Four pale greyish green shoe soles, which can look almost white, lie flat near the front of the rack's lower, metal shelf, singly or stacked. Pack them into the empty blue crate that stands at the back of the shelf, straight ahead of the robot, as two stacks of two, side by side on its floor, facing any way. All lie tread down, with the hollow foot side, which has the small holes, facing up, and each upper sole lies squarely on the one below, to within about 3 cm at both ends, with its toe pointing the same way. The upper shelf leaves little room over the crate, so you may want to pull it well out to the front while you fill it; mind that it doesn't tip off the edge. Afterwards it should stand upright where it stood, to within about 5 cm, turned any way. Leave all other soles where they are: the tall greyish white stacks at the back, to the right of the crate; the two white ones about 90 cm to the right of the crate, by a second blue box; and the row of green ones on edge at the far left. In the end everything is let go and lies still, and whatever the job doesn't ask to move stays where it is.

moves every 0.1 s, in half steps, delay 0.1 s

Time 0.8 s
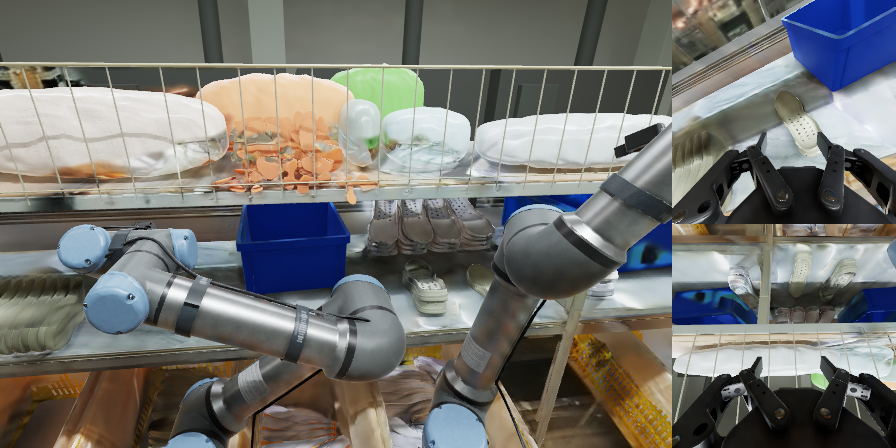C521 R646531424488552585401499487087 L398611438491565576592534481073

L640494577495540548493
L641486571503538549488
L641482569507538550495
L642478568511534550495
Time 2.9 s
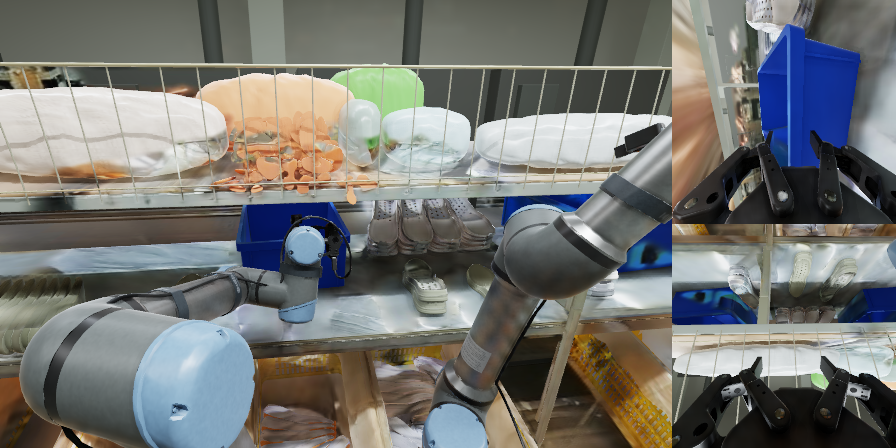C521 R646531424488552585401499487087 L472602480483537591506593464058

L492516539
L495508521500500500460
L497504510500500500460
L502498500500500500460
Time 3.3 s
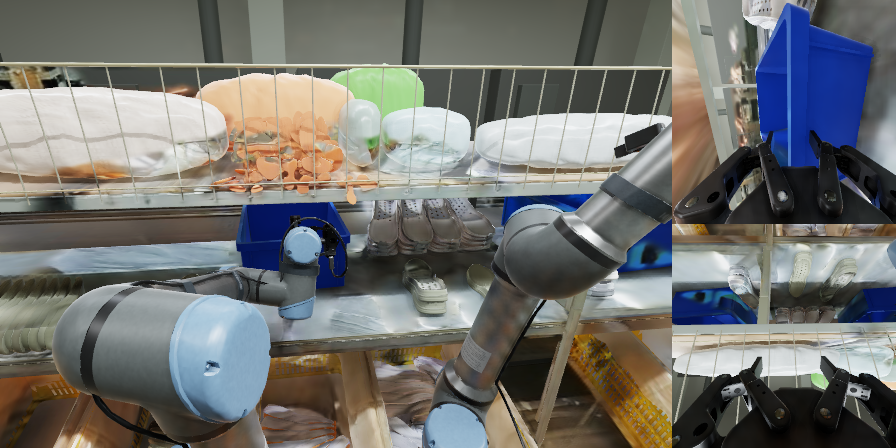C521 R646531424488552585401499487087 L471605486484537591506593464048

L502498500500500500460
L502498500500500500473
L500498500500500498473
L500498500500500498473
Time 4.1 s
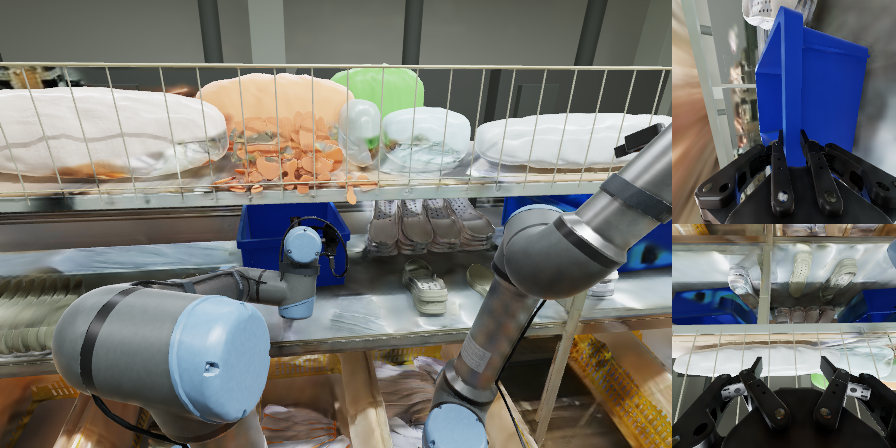C521 R646531424488552585401499487087 L472605485484537591507593463027

L532498418500498500490
L539500401500496500490
L546500381500496500490
L548502380500496500490
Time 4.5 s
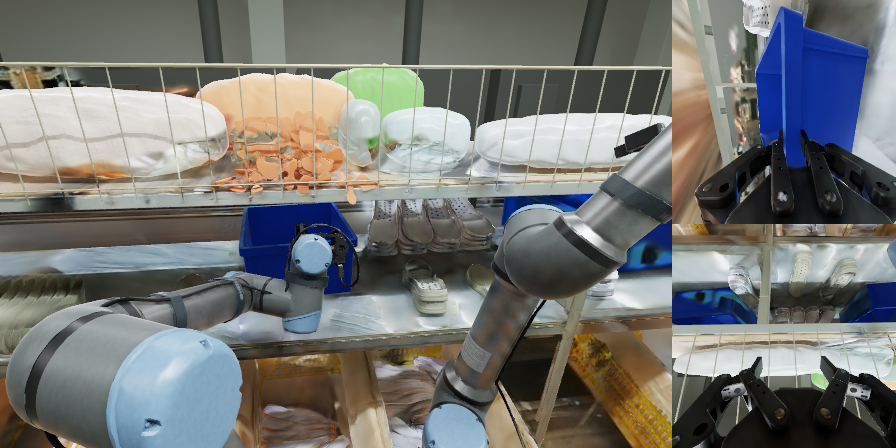C521 R646531424488552585401499487087 L477604471483537591507593463027

L549500376500496500490
L549500376500494500490
L549500376
L549500376500496500490
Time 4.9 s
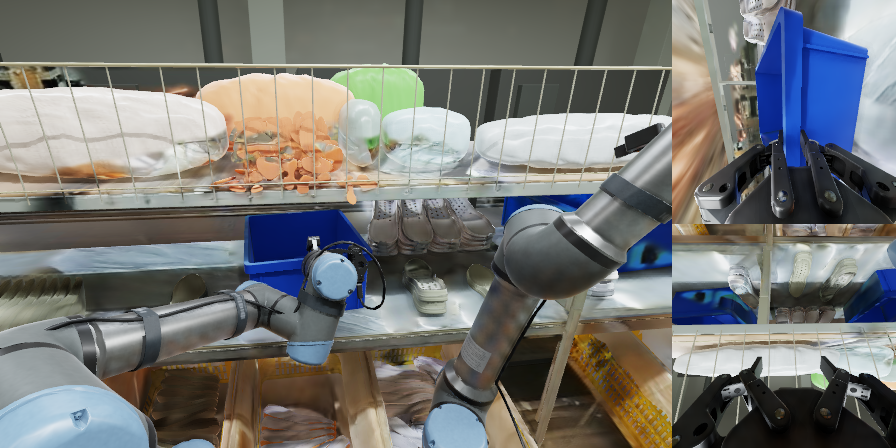C521 R646531424488552585401499487087 L486604449480537591509593464027

L549500376500496500490
L549500376500494500490
L548498384
L544496393500496500490
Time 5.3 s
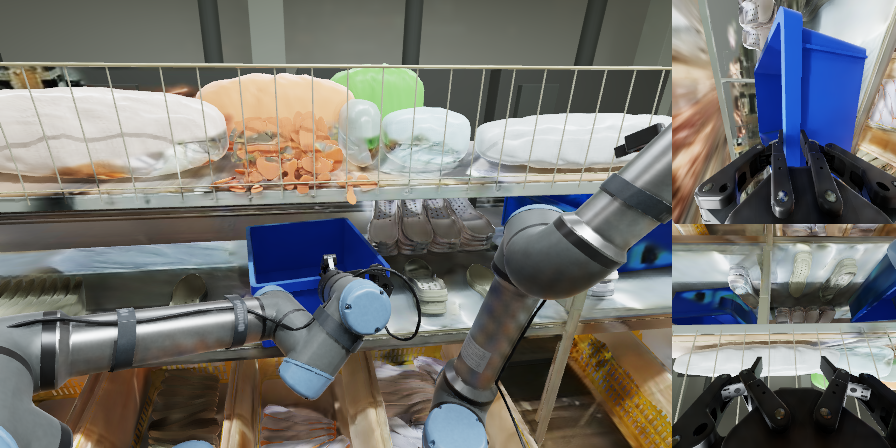C521 R646531424488552585401499487087 L495605426477538590509593463027

L532496420
L523494439502498500490
L510498471502500500531
L506498487502500500531
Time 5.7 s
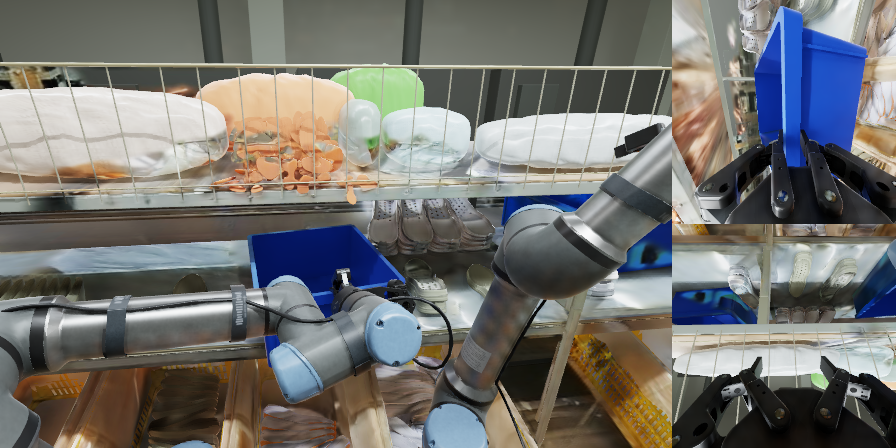C521 R646531424488552585401499487087 L501605412476538589510593463027

L500500502502500500531
L500500500500500500522
L500500500500500500509
hold
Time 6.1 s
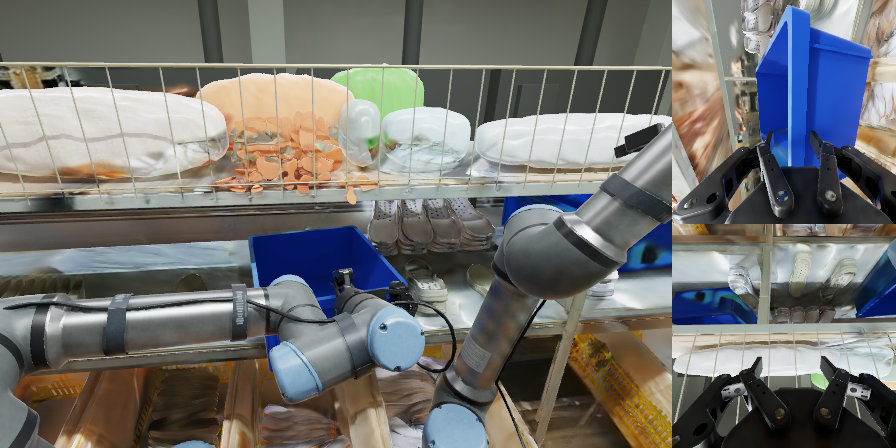C521 R646531424488552585401499487087 L501604411476537590510593464058

hold
hold
L503492482
L505484466498498500500
L479468463493494495500
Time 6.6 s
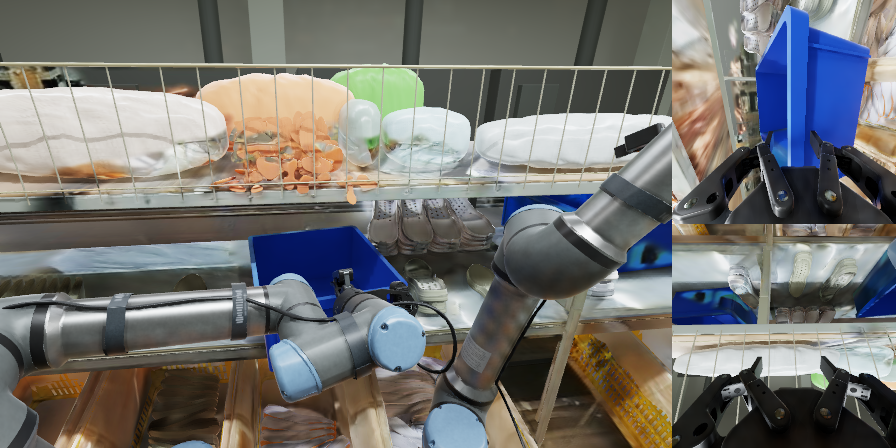C521 R646531424488552585401499487087 L501604410476537589510593464058

L450460472487488490500
L404452490483482481505
L381446500479476477505
L367452513481474477510
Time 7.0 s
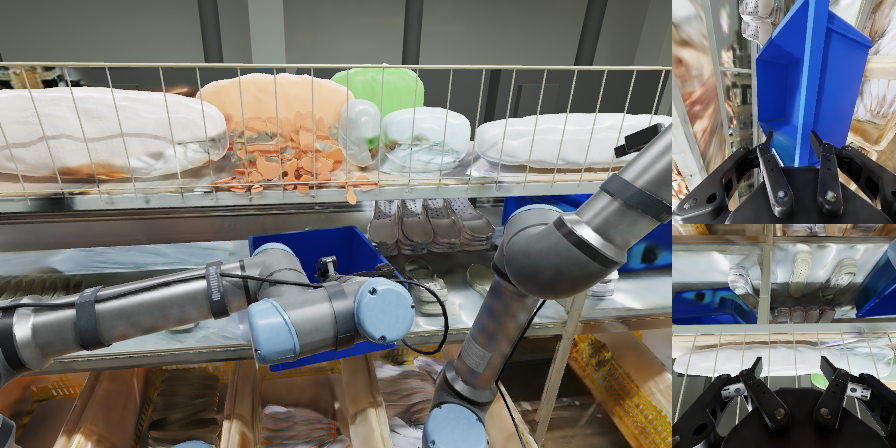C521 R646531424488552585401499487087 L491596406472546584520588458060

L372458515485472480505
L371474523491470480510
L367480527491466480505
L362502532495460481510
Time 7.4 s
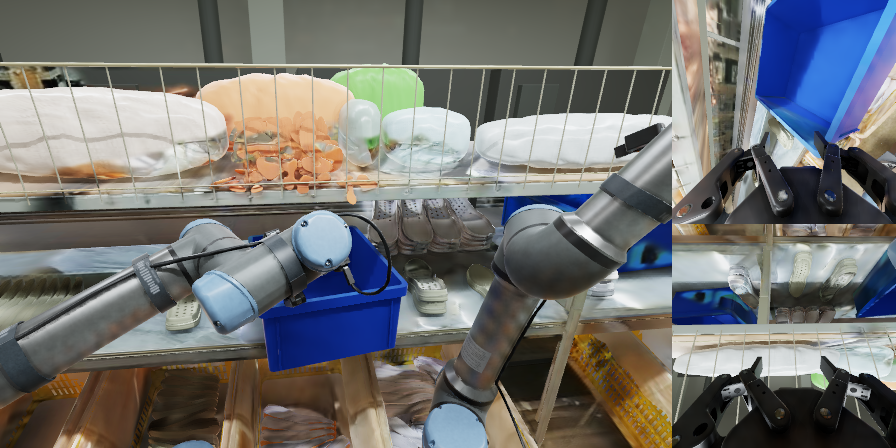C521 R646531424488552585401499487087 L467589409465558573540580456071

L360516534496458483505
L365542539503456482511
L371556539503456482506
L386578548505456477509
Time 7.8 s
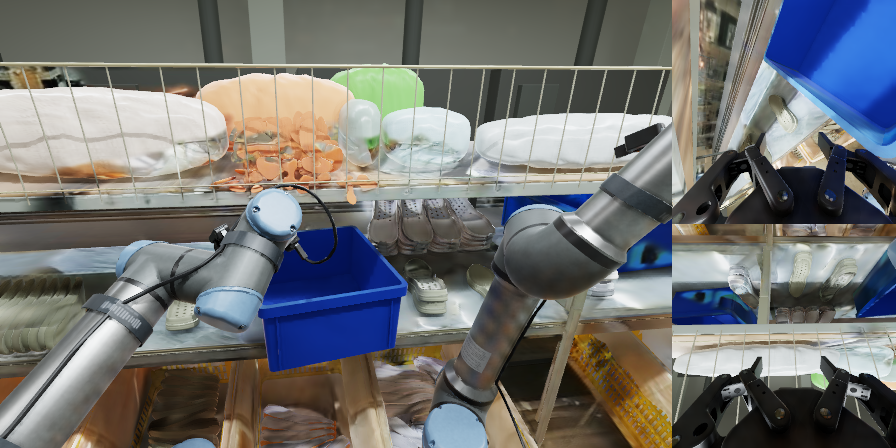C521 R646531424488552585401499487087 L442593415454563562559574469082

L393584553508458471500
L403592565512460461500
L405594571515460454500
L407596581519462442500
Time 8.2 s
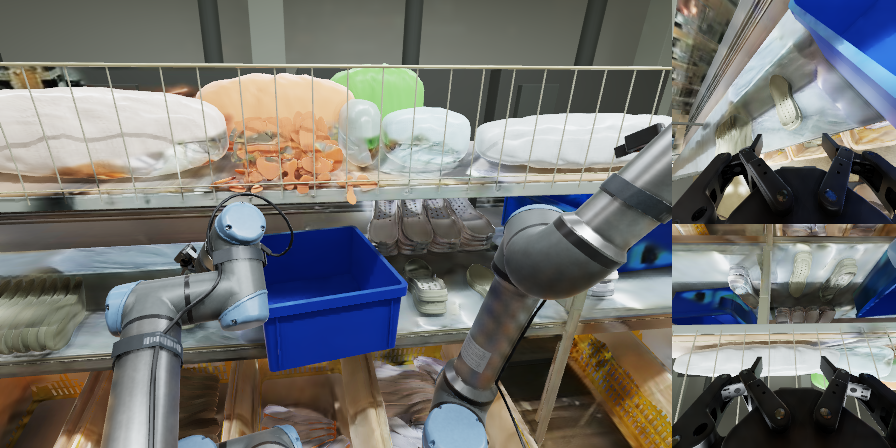C521 R646531424488552585401499487087 L422608426452570553579561491088

L406596585522464434500
L413586582524470431500
L418578575524476433500
L437558555520482446500
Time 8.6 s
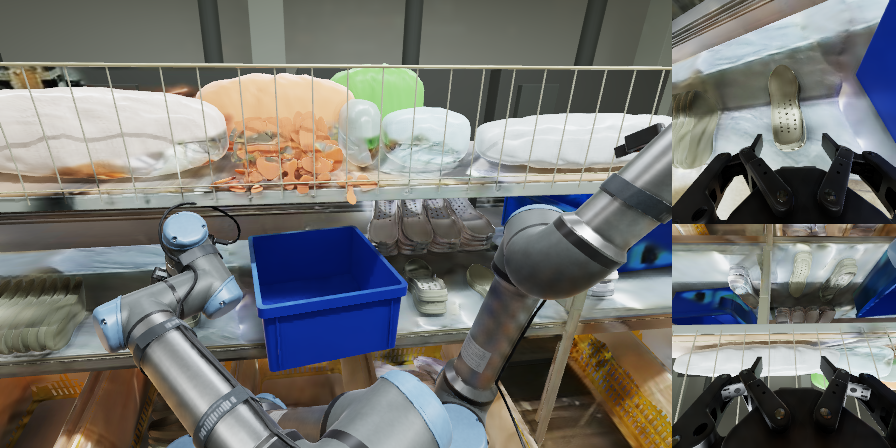C521 R646531424488552585401499487087 L406624440471579554596525516088

L453542542516488458500
L479520519507494479500
L491510507503498490500
hold
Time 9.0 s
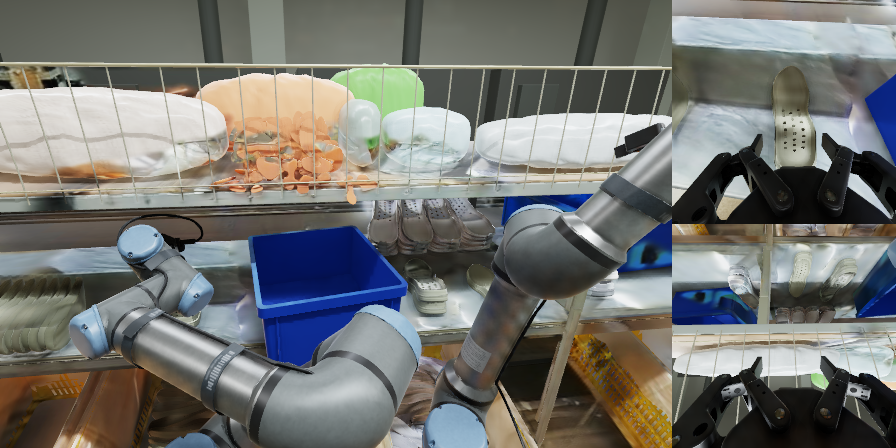C521 R646531424488552585401499487087 L398631447485579560597500524088

hold
hold
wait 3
L503518507492498499500
L506534511484498496500
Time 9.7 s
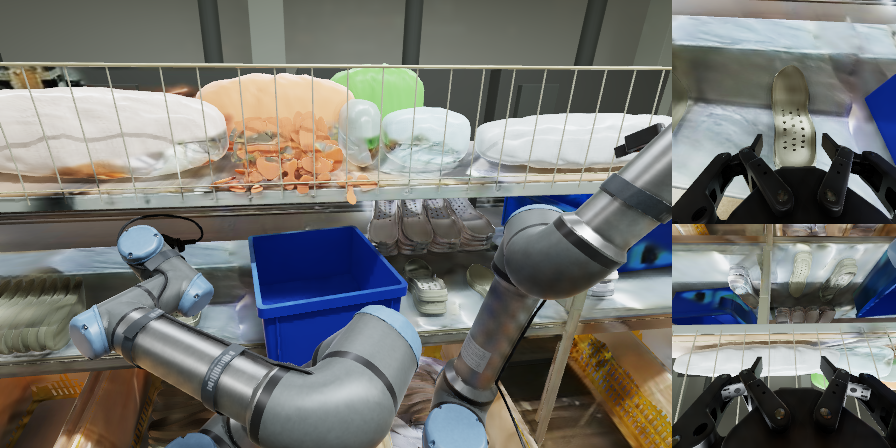C521 R646531424488552585401499487087 L399631447485579560597500524088

L503550519477498495500
L497550520477500495500
L495548521479500495500
L495542518481500495500
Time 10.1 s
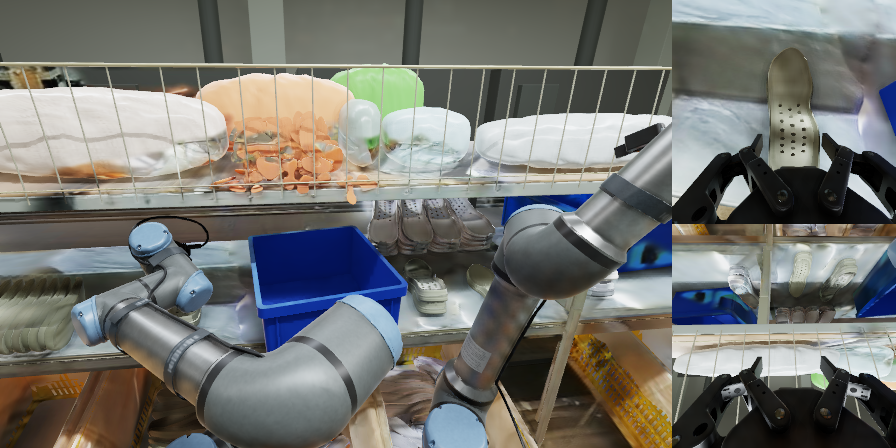C521 R646531424488552585401499487087 L399641451488587547597500525088

L496522512488498498460
L497508506494500499460
L500498500500500500460
L500498500500500500460
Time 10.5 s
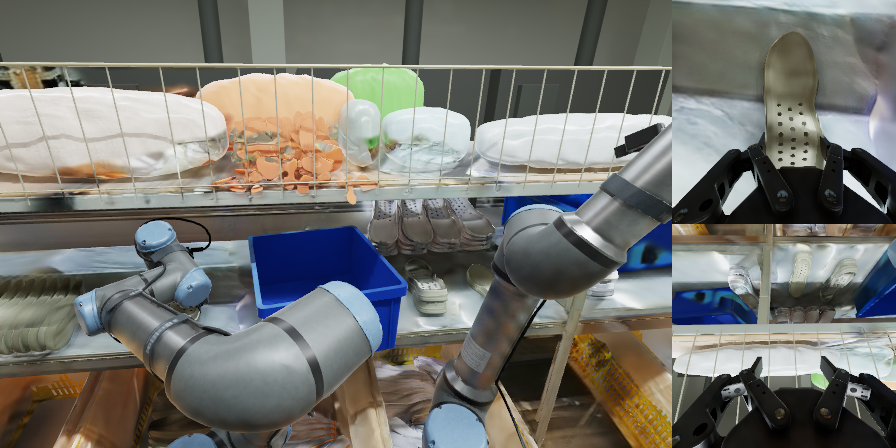C521 R646531424488552585401499487087 L399644452489590542597500525073

L501484496506500501460
L501472492512500504460
L502460486516500504460
L504458486516500504490
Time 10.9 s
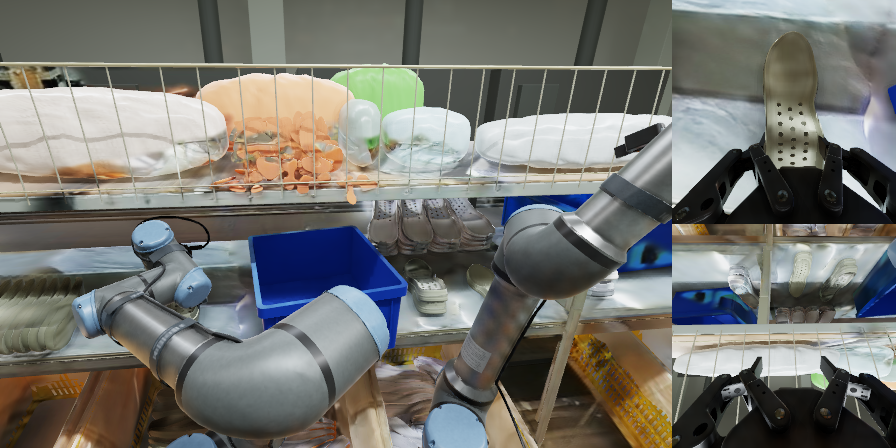C521 R646531424488552585401499487087 L399641451488588546597500525071

L504460488516500504490
L503466490514500504490
L501480494508500501490
L501492496
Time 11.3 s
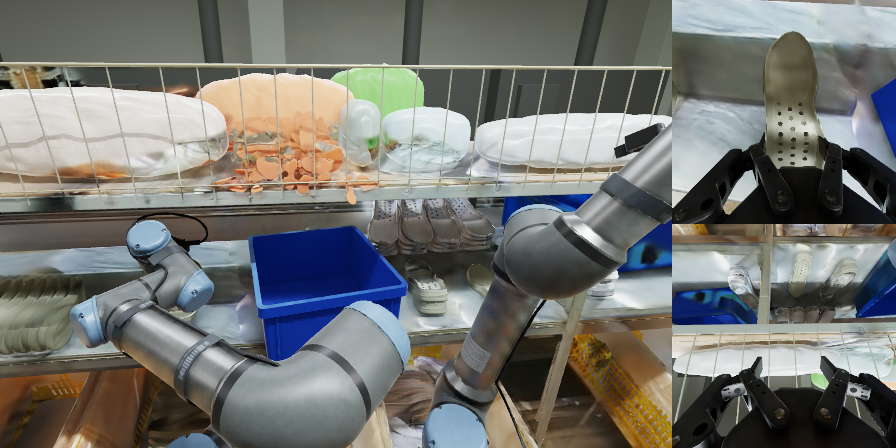C521 R646531424488552585401499487087 L399634449486583554597500525071

hold
hold
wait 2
L514484488501494510490
L530468476501490518490
